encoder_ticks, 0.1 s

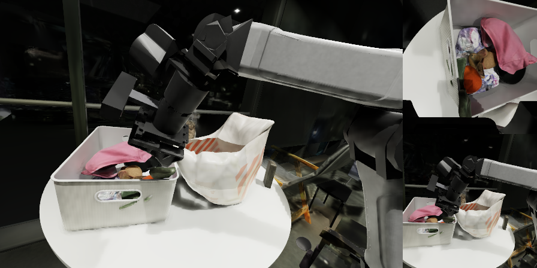R joints 42 116 119 -63 16 -32, 390 256 247, 54 12 -84, 80 -38 46, 46. Camera 88 404 415, 76 -58 -30, -55 -81 18
2523,3372,3407,1327,2228,1685,46

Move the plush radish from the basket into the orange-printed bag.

2534,3349,3348,1338,2263,1651,47
